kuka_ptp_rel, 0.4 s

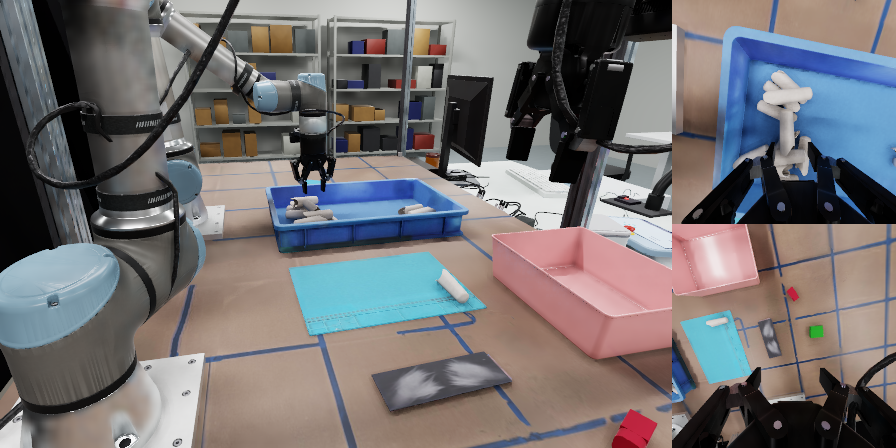R joints 65 -89 86 -83 -91 -13, 496 -461 350, -7 1 -100, -21 -98 0, 87. L joints -79 -84 -131 -54 90 -91, 394 312 107, 0 0 -100, 98 20 0, 52. Camera 213 -791 448, 20 90 -37, 98 -22 1

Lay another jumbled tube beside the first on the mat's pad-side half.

L: PTP_REL {A1 0.00, A2 -0.09, A3 0.11, A4 -0.16, A5 -0.09, A6 -0.20}
L: GRIP(52.0)
